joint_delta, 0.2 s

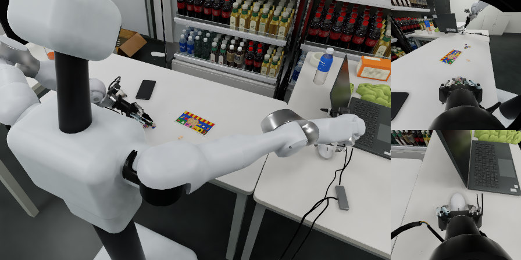R joints 22 52 -133 18 122 -30 -42, 692 -578 15, 42 6 -91, 12 -99 -1, 82. L joints -31 -29 108 -92 -66 -8 25, 478 180 21, 28 -72 -64, -93 -37 0, 26. Camera -308 -466 978, 62 32 -71, 46 -89 0

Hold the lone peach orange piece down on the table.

R503499499505499503503501 L500500500500500500500499
